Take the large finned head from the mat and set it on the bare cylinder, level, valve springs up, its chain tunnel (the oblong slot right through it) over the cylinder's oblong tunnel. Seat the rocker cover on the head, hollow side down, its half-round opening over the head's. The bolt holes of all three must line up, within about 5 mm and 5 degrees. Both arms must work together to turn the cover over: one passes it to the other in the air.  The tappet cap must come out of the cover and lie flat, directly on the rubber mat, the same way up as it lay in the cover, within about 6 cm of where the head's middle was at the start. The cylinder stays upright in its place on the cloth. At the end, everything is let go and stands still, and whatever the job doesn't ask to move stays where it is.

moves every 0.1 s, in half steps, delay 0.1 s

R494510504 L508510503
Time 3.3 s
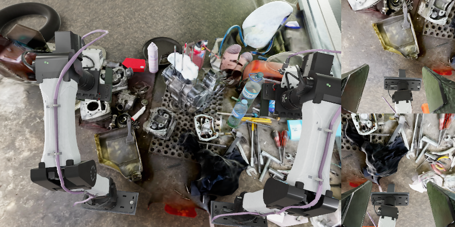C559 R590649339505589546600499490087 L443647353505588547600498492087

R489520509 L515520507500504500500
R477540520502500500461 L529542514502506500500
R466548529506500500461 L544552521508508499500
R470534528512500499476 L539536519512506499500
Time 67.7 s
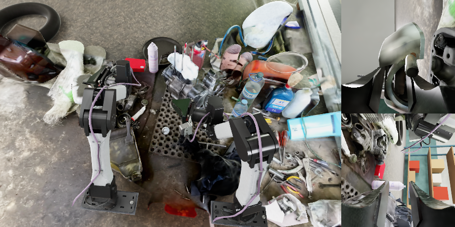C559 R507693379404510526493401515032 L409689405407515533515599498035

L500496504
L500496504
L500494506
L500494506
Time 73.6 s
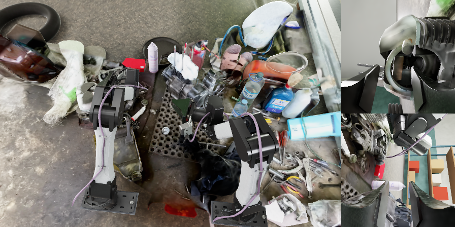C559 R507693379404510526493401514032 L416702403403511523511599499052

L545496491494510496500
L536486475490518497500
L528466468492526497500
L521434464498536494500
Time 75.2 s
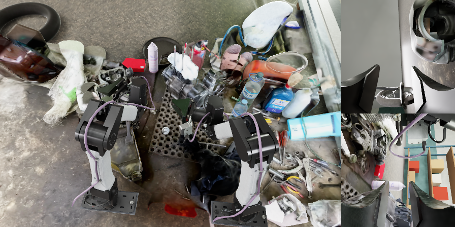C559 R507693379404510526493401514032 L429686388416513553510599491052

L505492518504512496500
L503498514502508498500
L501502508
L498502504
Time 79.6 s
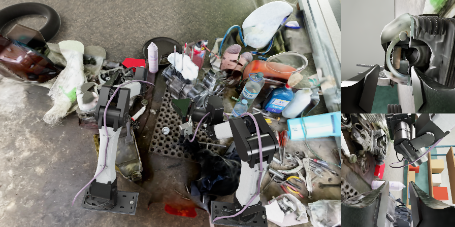C559 R507693379404510526493401514032 L422702404404513524513599498052

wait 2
L498498502
L494498502
L486498503
L480498501
L476500502
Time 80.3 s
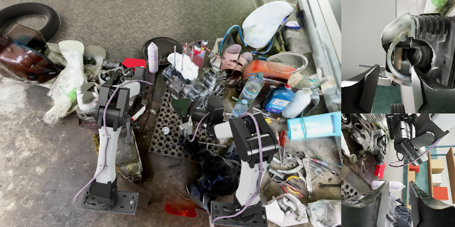C559 R507693379404510526493401514032 L421702404404513524512599495052

L474496504506502498500
L477490510510502495500
L479484512512504495500
L477484512514504493500
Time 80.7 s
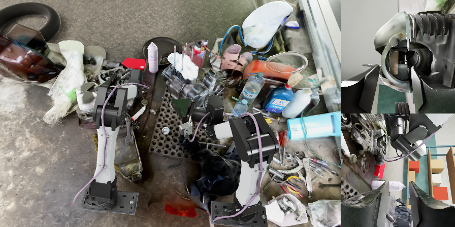C559 R507693379404510526493401514032 L417704403403512522510599491052

L477486512514504493500
L477486514513506491500
L477486512513506491500
L483486513513508491500
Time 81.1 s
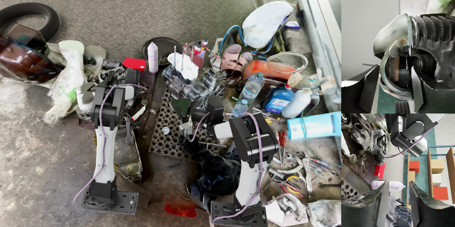C559 R507693379404510526493401514032 L414704403403511520509599491053

L485486513513508491500
L481486513513508491500
L483486513513508491500
L487486513513508491500
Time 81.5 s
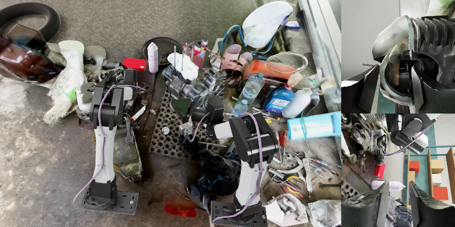C559 R507693379404510526493401514032 L412704403403511520509599492053

L489486513513508491500
L495486512513508491500
L497486512513508491500
L499486512512508493500
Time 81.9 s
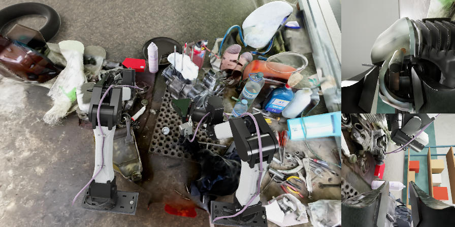C559 R507693379404510526493401514032 L410704403403511520510599492053

L499486510512508493500
L499486510514508493500
L501486510514508493500
L501486510512508493500
L501486510510506495500
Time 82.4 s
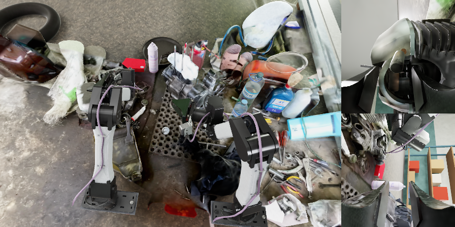C559 R507693379404510526493401514032 L410704403403513522511599493053

L501486508508504497500
L502490504
L502496500
hold
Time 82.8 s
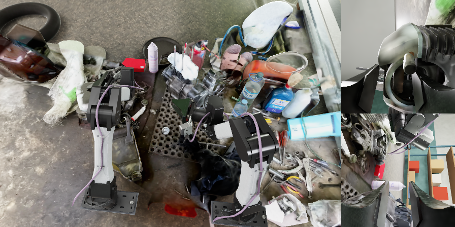C559 R507693379404510526493401514032 L410703405404513525513599497053

hold
L500500498498500500460
L500500498498500500460
L500500500500500500463
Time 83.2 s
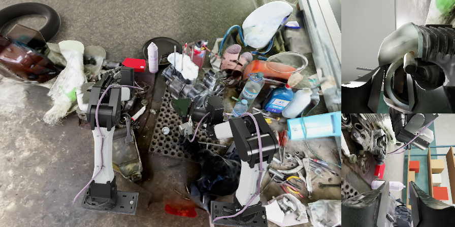C559 R507693379404510526493401514032 L410702405404514525513599497036

L502502498500498500466
L502502498500498500466
L500502498500498500466
hold
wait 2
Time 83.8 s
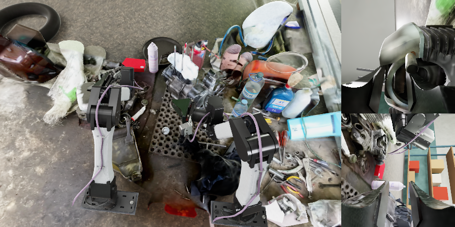C559 R507693379404510526493401514032 L410702405404514525513599497035

hold
hold
hold
hold
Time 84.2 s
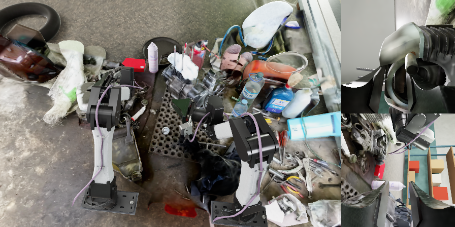C559 R507693379404510526493401514032 L410702405404514525513599497035

L500500498
hold
L500496498
L500492498
L502490498
L502488496
L502488496
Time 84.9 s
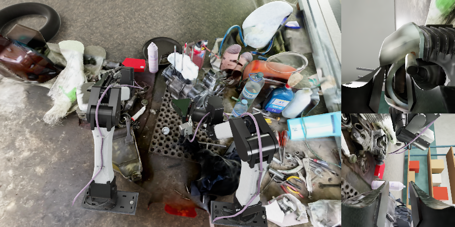C559 R507693379404510526493401514032 L410702405404514525514599497035

L504490494
L502490494
L502490494
L502494494
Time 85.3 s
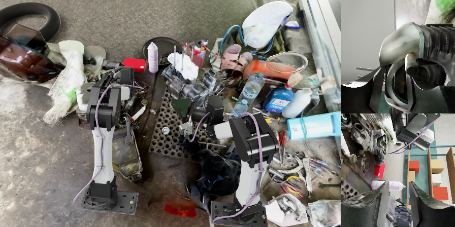C559 R507693379404510526493401514032 L410702404404514525514599496035

L502496494
L502500494
L502502494
L502502496
L502504494
L500504494
L502504494
L502504494
L502504496
L500504494
L500504494
L500504496
L500504496
L500504498
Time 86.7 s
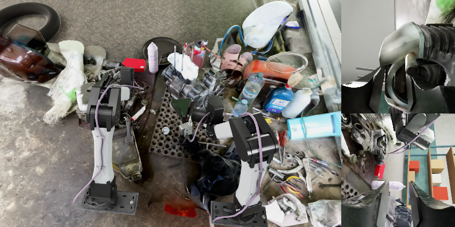C559 R507693379404510526493401514032 L410702404404514525514599497035

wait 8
L500500498
L500498498
L500494498
L500490498
L500488498
L500486496498498500490
L500488496
L500488494498496500490
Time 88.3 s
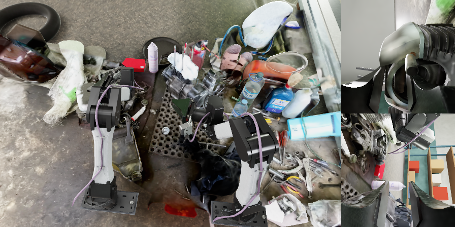C559 R507693379404510526493401514032 L410702404404514525513599497035

L500490496
L500494496
L500496498
L500500500
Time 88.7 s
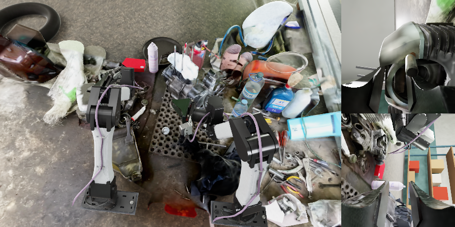C559 R507693379404510526493401514032 L410702403404514524513599498035

L500502500
hold
hold
hold
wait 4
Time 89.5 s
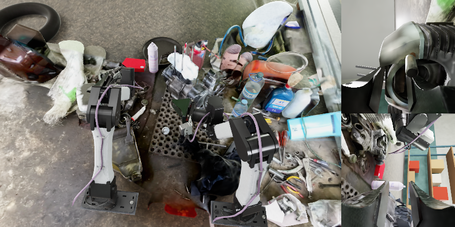C559 R507693379404510526493401514032 L410702403404514523513599498035

hold
L500502504
L500502504
L500502504
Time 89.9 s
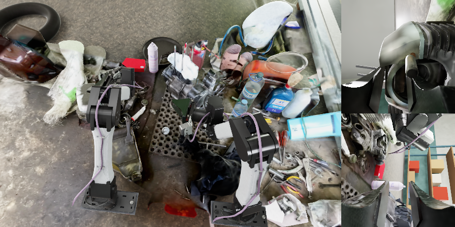C559 R507693379404510526493401514032 L410702403404514523514599497035

L500502504
L500502504
L500502504
L500504504500500500518
L500508502500500500518
L500508502500500500517
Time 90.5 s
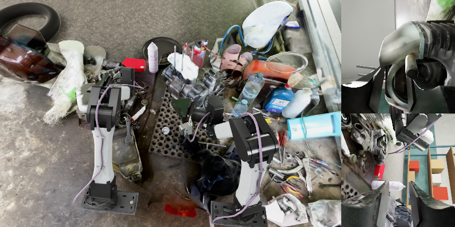C559 R507693379404510526493401514032 L410703403404514523513599497043

hold
L506494504
L510490503
L524488500
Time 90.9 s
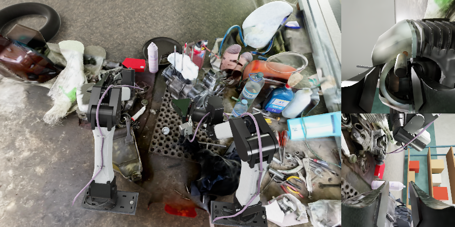C559 R507693379404510526493401514032 L410704403403514522513599496052

L534488500
L552488500
L562488498
L561486488500504500500
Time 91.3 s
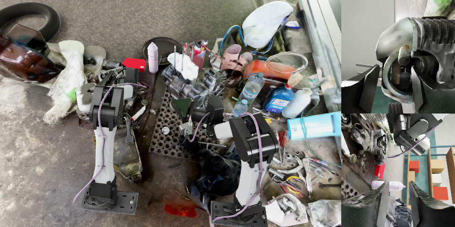C559 R507693379404510526493401514032 L415703403404514522514599498052

L554482476498506502500
L543468463496516502500
L537446457498524502500
L533414454504534500500
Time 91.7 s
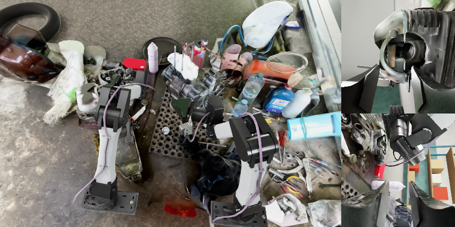C559 R507693379404510526493401514032 L423705399405514526512599492052

L534378473518542495500
L531374486521546490500
L530384494521546490500
L526412504518540493500
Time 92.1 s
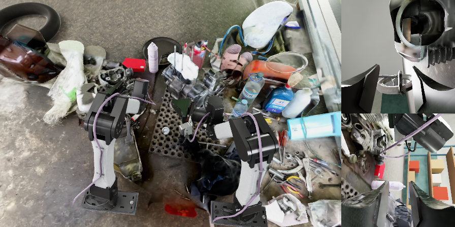C559 R507693379404510526493401514032 L427695389410514541510599488052

L523432508512534495500
L519450515510526495500
L515460515510520495500
L513464513512516495500
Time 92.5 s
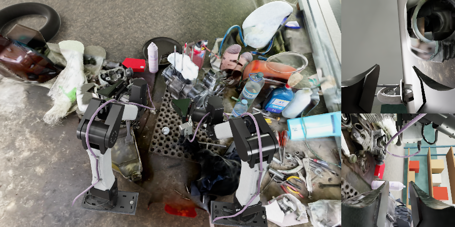C559 R507693379404510525493401514032 L428689388415514550510599488052

L513466511512514493500
L511466509512514493500
L511466511512514493500
L509468509512512495500
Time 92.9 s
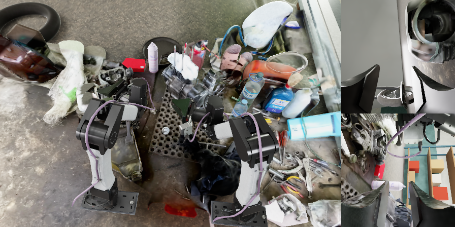C559 R507693379404510526493401514032 L429688388416514552510599489052

L507478508508508497500
L504492504
hold
hold
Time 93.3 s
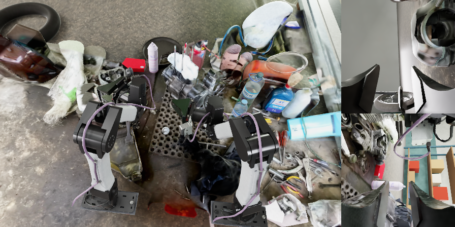C559 R507693379404510525493401514032 L430684389419513557511599493052

hold
hold
hold
hold
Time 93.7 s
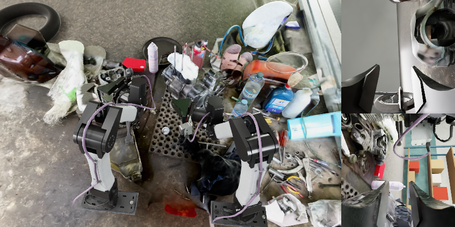C559 R507693379404510525493401514032 L430684389419514557511599492052

hold
hold
hold
hold
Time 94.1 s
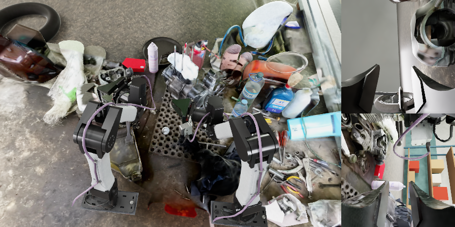C559 R507693379404510525493401514032 L430684389419514557511599492052

hold
hold
hold
hold
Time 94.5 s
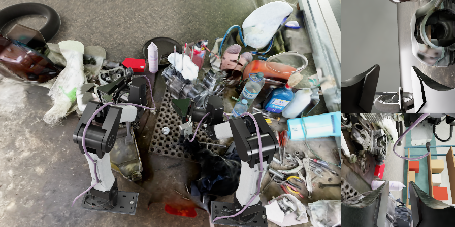C559 R507693379404510526493401514032 L430684389419514557511599492052

done
